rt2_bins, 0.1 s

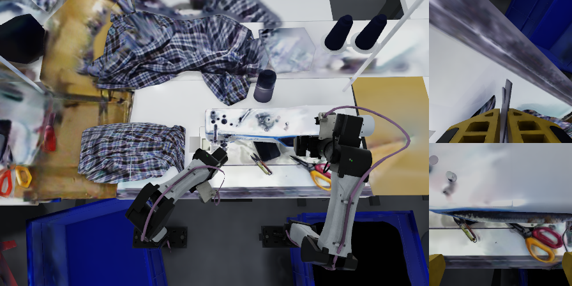R 276 -288 315, 48 2 -88, 1 -100 -1, 94. L 204 135 72, 0 40 -92, -68 68 29, 5. Camera -3 15 1140, 32 2 -95, -1 -100 -2

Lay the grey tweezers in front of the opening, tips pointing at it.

0 128 128 128 128 128 128 0 129 126 127 128 129 124 255
